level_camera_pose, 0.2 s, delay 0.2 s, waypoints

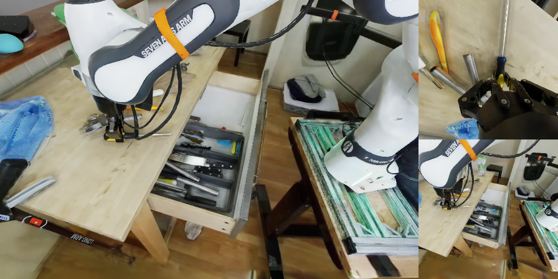R -239 445 384, -11 99 -2, 17 0 -99, 28. Camera 463, 5 76 65, 100 -7 0
R440611346489599498517500401028

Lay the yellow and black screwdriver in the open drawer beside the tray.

R442601347490599499516500401000
